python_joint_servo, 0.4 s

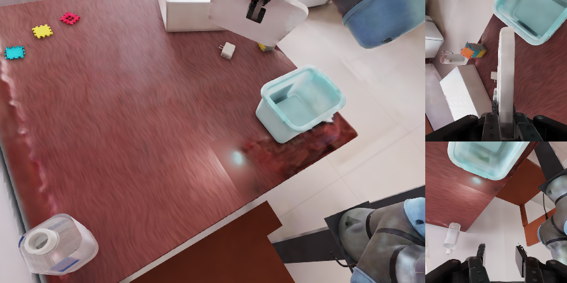R joints 122 -60 54 -75 -41 -101, 391 335 401, -50 58 -64, -77 -64 1, 42. L joints 116 -92 98 -119 -119 -33, 501 553 389, 51 -29 -81, -64 50 -58, 13. Camera 105 848 686, 38 -30 -88, -34 -93 17
right.servo_j([2.125, -1.050, 0.944, -1.305, -0.707, -1.771])
right.gripper.move(0.042)
left.servo_j([2.028, -1.603, 1.702, -2.075, -2.084, -0.573])
left.gripper.move(0.013)

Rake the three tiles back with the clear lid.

left.servo_j([2.027, -1.161, 1.344, -2.403, -1.862, -0.929])
left.gripper.move(0.000)
